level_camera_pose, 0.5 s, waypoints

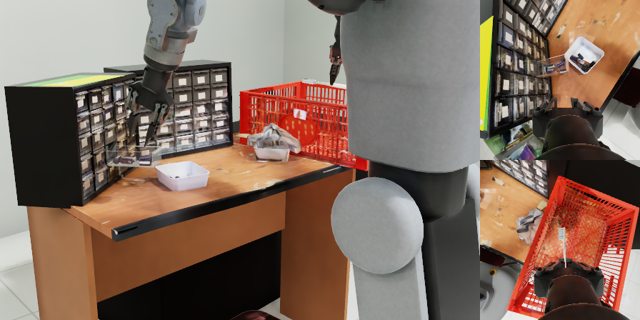R 259 208 1517, -14 97 18, 38 -12 92, 5. L -210 267 1090, -33 91 26, 88 39 -26, 34. Camera 412, 0 28 96, 100 0 0
R565552629486597518538488592005 L448567523467591526588539474034

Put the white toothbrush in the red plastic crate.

R567583633489599509541496591000 L448567523467591526588539473034
